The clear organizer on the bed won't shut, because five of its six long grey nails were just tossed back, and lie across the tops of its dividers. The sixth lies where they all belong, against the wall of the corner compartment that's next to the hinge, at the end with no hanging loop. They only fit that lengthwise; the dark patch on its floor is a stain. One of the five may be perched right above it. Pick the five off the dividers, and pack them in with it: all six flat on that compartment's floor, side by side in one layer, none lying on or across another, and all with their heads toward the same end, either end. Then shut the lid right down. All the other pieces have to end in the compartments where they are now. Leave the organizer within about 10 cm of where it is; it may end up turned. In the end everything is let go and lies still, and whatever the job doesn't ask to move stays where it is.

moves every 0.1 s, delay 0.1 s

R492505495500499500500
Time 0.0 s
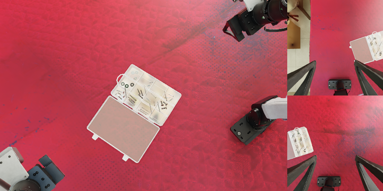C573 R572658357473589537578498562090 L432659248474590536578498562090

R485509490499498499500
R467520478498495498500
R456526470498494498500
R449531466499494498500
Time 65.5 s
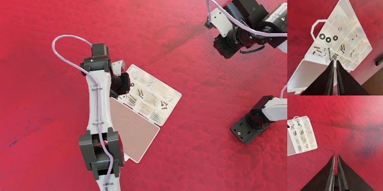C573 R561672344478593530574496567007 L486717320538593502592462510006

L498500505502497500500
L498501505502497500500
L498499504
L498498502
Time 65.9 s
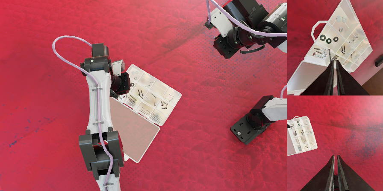C573 R561672344478593530574496567007 L486718321538593503592462512006

L498498501
L498497500
L499495501
L500494501
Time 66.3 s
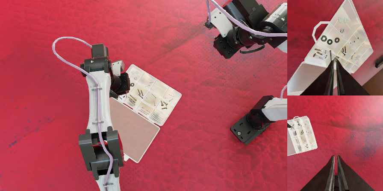C573 R561672344478593530574496567007 L485719321538593503592462513006

L500495501
L500495501
L500495501
L500495501
L500495501
L500495501
L500495501
L500495501
L500496501
L500497500
hold
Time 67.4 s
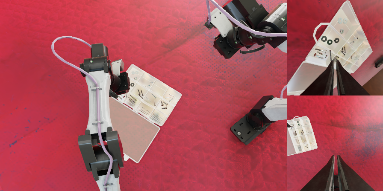C573 R561672344478593530574496567007 L485718322538593504592462513006

hold
hold
L501502499
hold
L500505499499500500514
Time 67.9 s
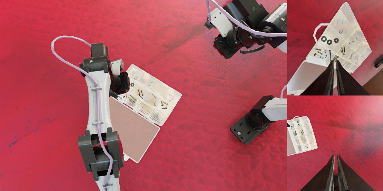C573 R561672344478593530574496567007 L485717322538593505592462512006

L498508499499500500514
L498511498499500500508
L497514498
L497516499499499500500
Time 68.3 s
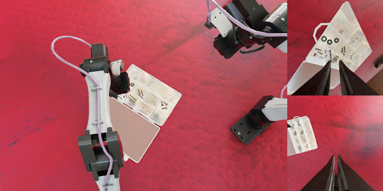C573 R561672344478593530574496567007 L485718321538593504592462513019

L496514501
L497514502
L498515501
L498513501
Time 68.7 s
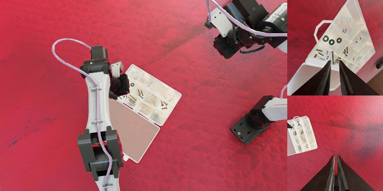C573 R561672344478593530574496567007 L485721321538593504592462513019

L498510501
L498507502
L498507501
L498507500
